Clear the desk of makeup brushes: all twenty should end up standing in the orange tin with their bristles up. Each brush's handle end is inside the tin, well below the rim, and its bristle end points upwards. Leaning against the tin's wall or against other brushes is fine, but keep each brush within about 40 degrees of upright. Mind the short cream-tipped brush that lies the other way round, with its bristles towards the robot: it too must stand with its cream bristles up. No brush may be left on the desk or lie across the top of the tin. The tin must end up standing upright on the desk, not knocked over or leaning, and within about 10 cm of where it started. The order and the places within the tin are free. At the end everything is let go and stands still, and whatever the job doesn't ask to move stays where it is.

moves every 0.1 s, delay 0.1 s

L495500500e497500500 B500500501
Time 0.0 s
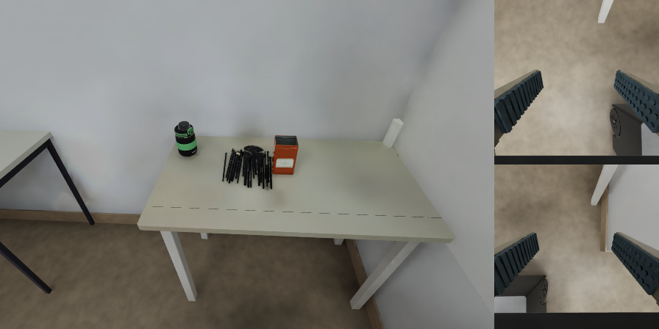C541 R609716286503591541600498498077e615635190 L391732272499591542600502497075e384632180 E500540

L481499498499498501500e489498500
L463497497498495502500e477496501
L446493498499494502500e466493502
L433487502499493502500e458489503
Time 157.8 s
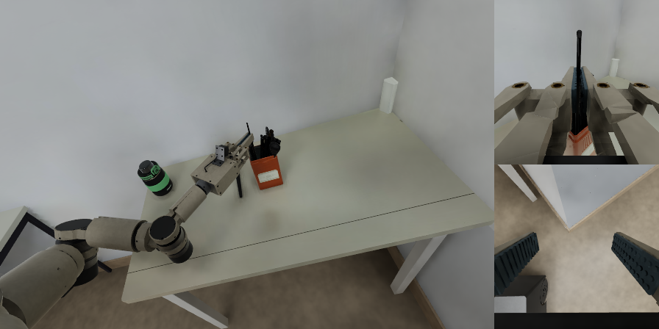C544 R619710229522591535587498451077e579629142 L476604376554507584584501446004e369602315 E532550

L502526502497500503497
L504520503497500503497
L504517504497500503497
L504515504498500502497
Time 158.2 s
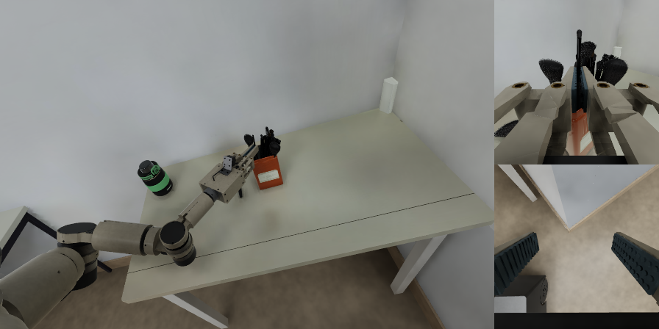C544 R619710229522591535587498451077e579629142 L477615377554513583584502446004e370604314 E532550

L503508502499500501520
L501502500500500500520
L500500500500500500515
hold
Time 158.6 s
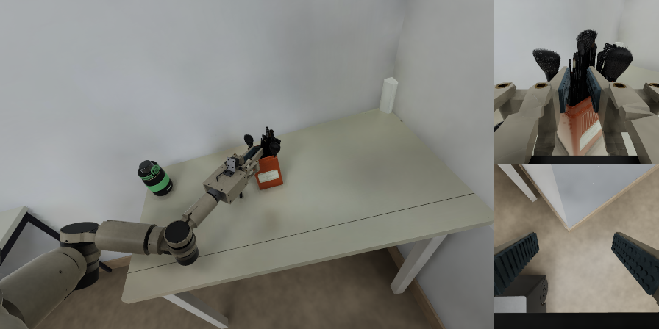C544 R619710229522591535587498451077e579629142 L478618378553515583584502446021e371604314 E532550

hold
hold
hold
L494495491
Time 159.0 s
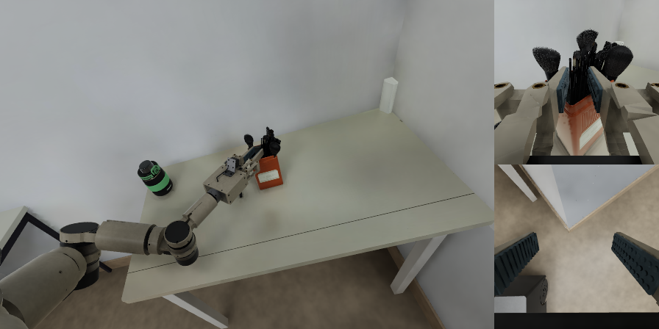C544 R619710229522591535587498451077e579629142 L478618378553515583584502446022e371604314 E532550

L489492483
L480497474494495501540
L472501468487490503540
L476516479479485504540
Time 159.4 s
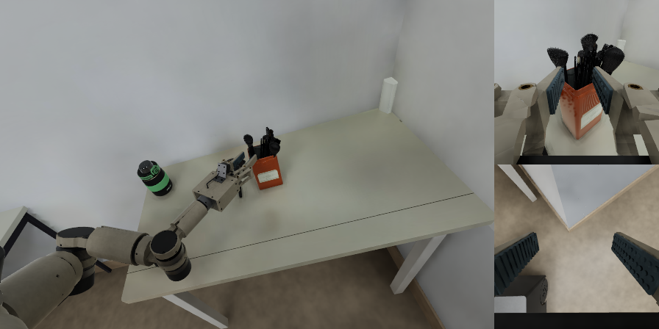C544 R619710229522591535587498451077e579629142 L470616369548521585587501451042e371606312 E532550

L481529493473480505523
L485529495471479504511
L485529495471479504500
L486528496472479505500
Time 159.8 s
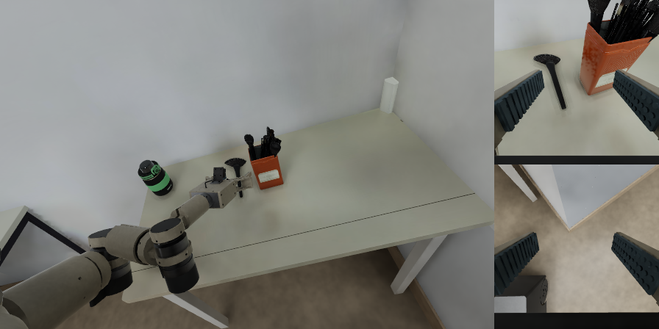C544 R619710229522591535587498451077e579629142 L460628365519559579598494481074e389610313 E532550

L485528497473479505500e546493505
L490520498480484503500
L494513498487490502500
L497506499494495501500
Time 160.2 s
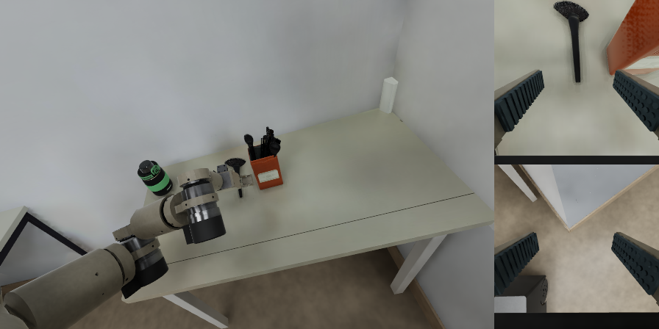C544 R619710229522591535587498451077e579629142 L454639364495583556600499509074e405608315 E532550

hold
hold
hold
L493502509496500499460
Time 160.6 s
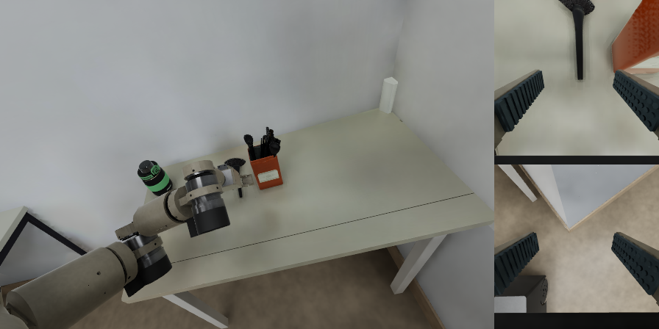C544 R619710229522591535587498451077e579629142 L454640364493585553599500512074e406607316 E532550

L487505518492500498460
L488509537487499498469
L491512553482498498488
L497511559482498497500
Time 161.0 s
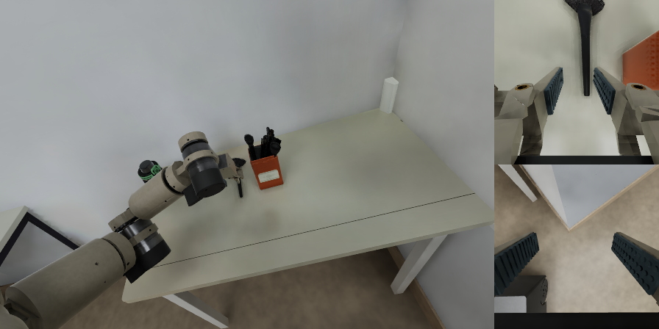C544 R619710229522591535587498451077e579629142 L450644376495592538599500512035e405601321 E532550

L503510555484499498500
L503504533491499499500
L501507517496498499500
L501515513496500499500
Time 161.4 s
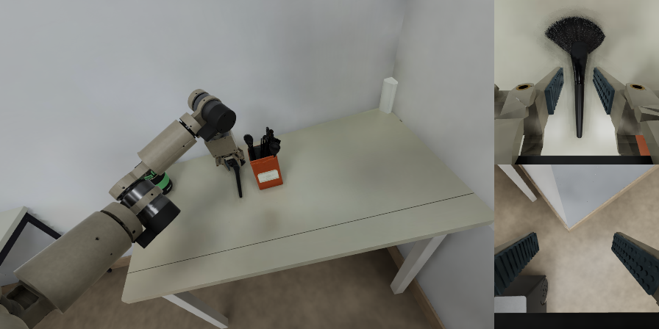C544 R619710229522591535587498451077e579629142 L451648394497598520599500514035e414585329 E532550

L500509507
hold
hold
hold
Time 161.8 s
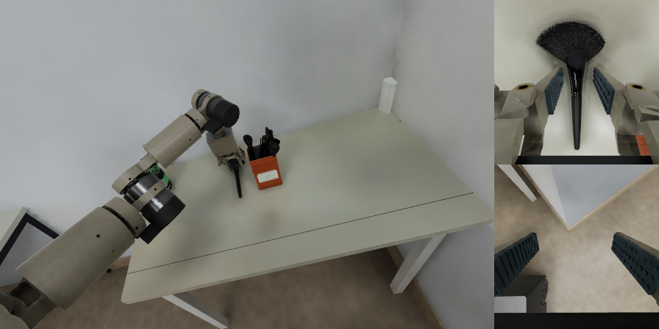C544 R619710229522591535587498451077e579629142 L451651397498599517599500514035e418582330 E532550

L499504500
L498508500
L499507499
L500505499
L500505500
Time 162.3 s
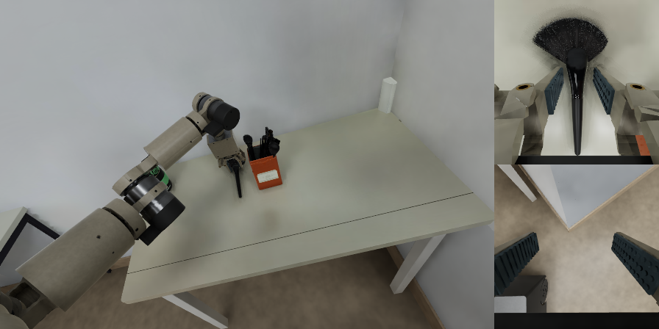C544 R619710229522591535587498451077e579629142 L450654397498599517599499514035e418582329 E532550

L499504500
L500502499500500501465
L500501499500500501465
L500500500500500500477
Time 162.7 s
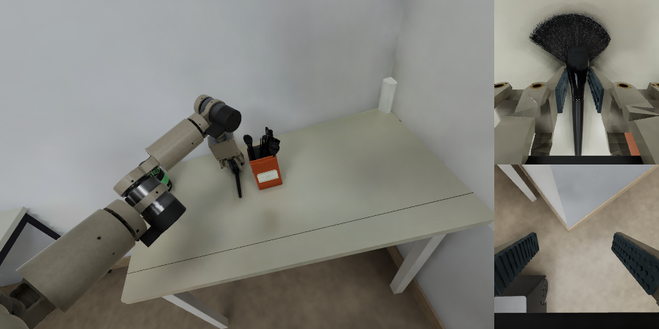C544 R619710229522591535587498451077e579629142 L450655396497599517599500514020e419583329 E532550

L500500500500499500485
L500488499501500500485
L500475498501500500485
L501457498505501500490
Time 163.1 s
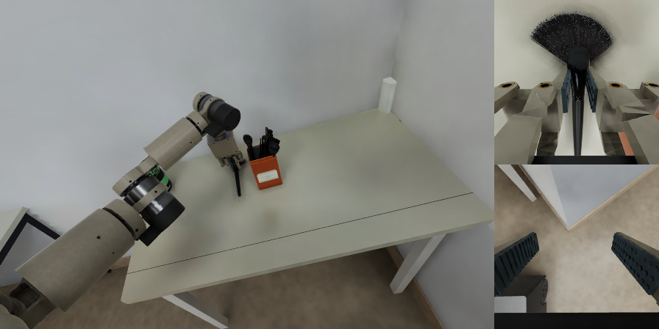C544 R619710229522591535587498451077e579629142 L450651396497598517599500514016e417583329 E532550

L503441498510504500490
L503439498514506500490
L504440497517506500490
L507442495520507500490
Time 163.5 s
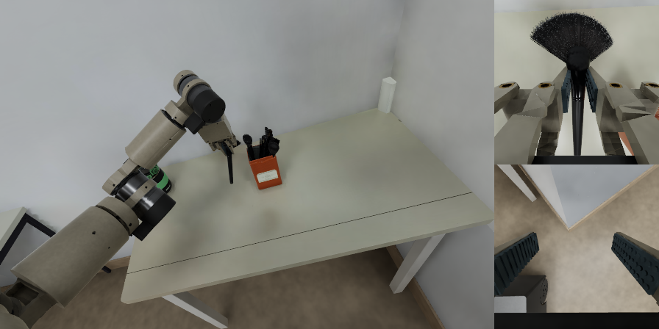C544 R619710229522591535587498451077e579629142 L451627395498594534600499507016e410583332 E532550

L508443495522508499490e482497504
L512449492525510497490e477503502
L514453491528511496490
L520463487530513493490
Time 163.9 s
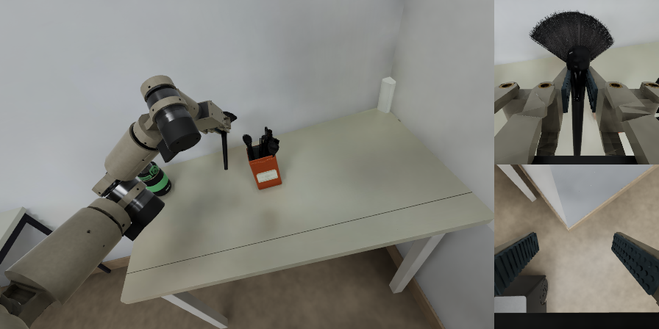C544 R619710229522591535587498451077e579629142 L456603392508575565600496493016e402585332 E532550

L523469485532514492490
L524479483532515492490
L526486481533516491490
L526490480533516491490
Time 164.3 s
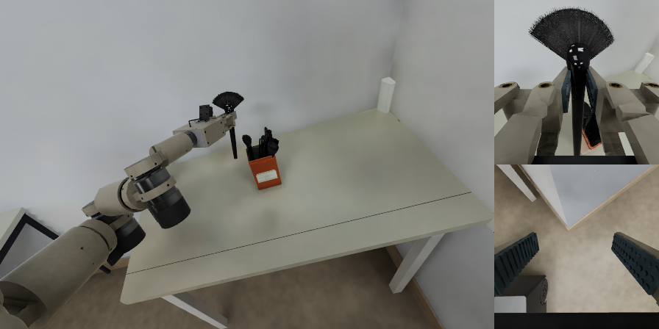C544 R619710229522591535587498451077e579629142 L467588386533532589594492467016e388596325 E532550

L526492480533516491490
L518496486524512494490
L512501491516507497490
L506500497508503498490
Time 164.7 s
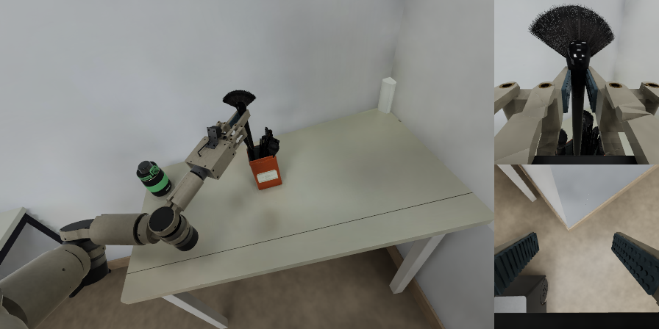C544 R619710229522591535587498451077e579629142 L476584379552492585585499448016e372603316 E532550

L501502499
hold
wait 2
L499512500
L498524499
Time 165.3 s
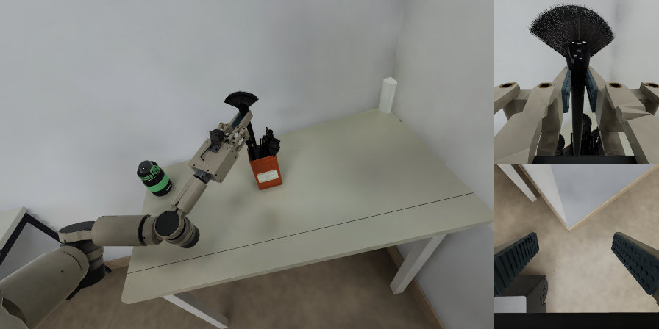C544 R619710229522591535587498451077e579629142 L478585378554485583584501445016e371604314 E532550

L498536497
L497544497
L498543498499500501490
L500539499499500502490
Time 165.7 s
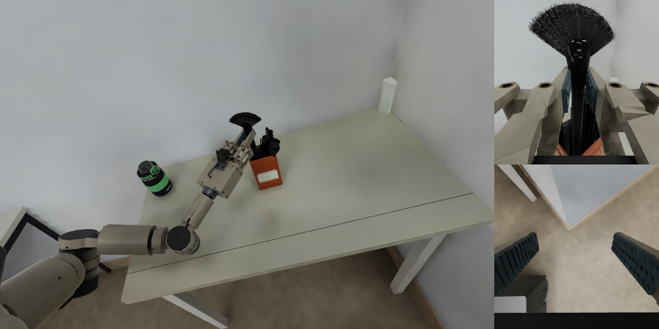C544 R619710229522591535587498451077e579629142 L477601377554485583584501446016e370607311 E532550

L502530501498500503490
L504523503497500503490
L505519503498500503490
L505517503498500503490
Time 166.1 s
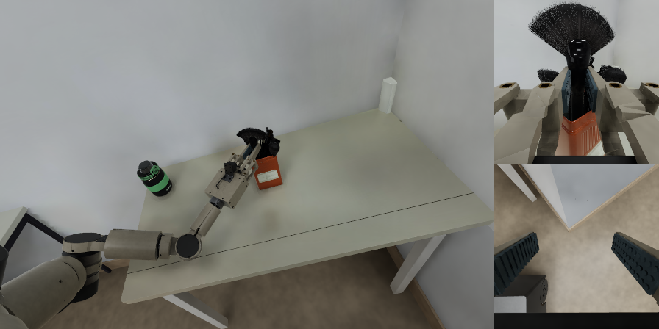C544 R619710229522591535587498451077e579629142 L478612378554489583584502446016e371609310 E532550

L503509502498500502520e504498504
L501502500500500500520e502497504
L500500500501500500517
hold
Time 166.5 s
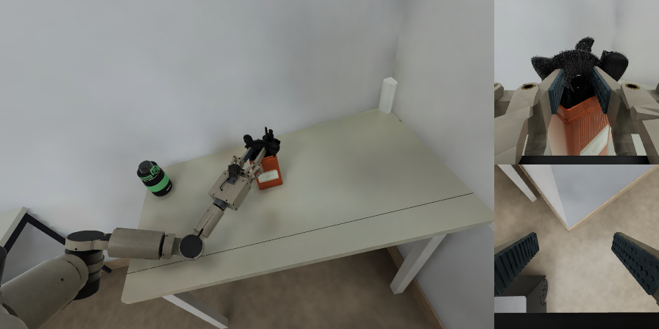C544 R619710229522591535587498451077e579629142 L479617378555492583584504445032e373608311 E532550

hold
hold
hold
L495498493
L491497486
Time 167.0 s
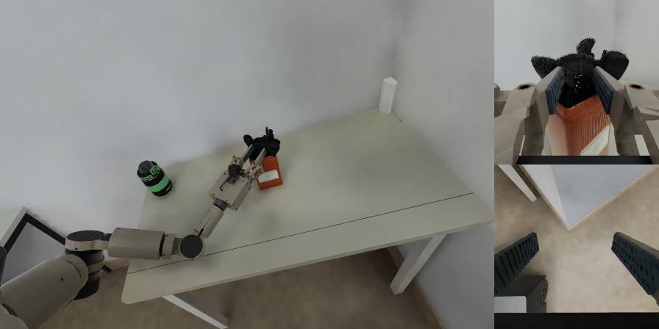C544 R619710229522591535587498451077e579629142 L479617378555492583584504446034e373608311 E532550

L482497472499500500540
L475496461499500500540
L480500470500500500529
L487502480500500500511
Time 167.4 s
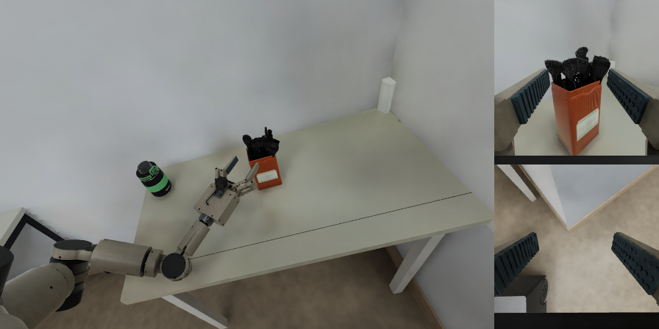C544 R619710229522591535587498451077e579629142 L471615366554492584584504446068e365609306 E532550

L494501490
L498501498
hold
hold
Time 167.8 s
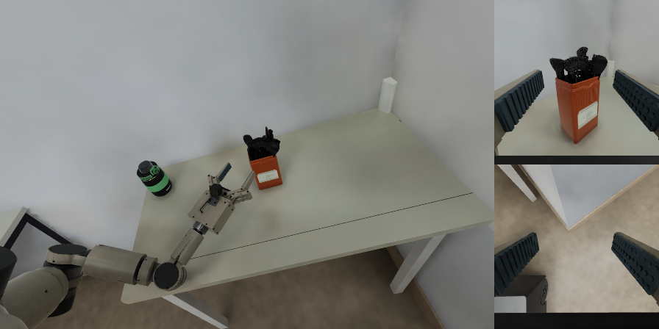C544 R619710229522591535587498451077e579629142 L468615362554492583584504446074e362609304 E532550

hold
hold
hold
hold
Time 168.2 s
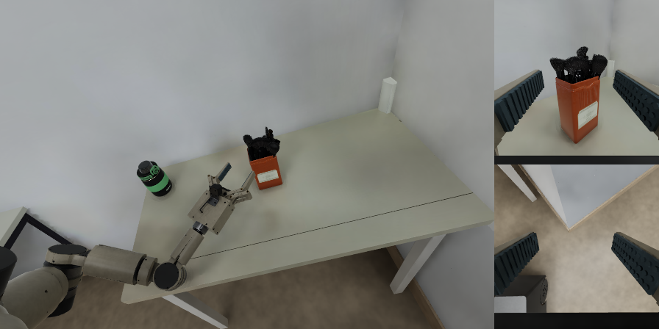C544 R619710229522591535587498451077e579629142 L468615362554492583584504446074e362609304 E532550

hold
hold
hold
hold
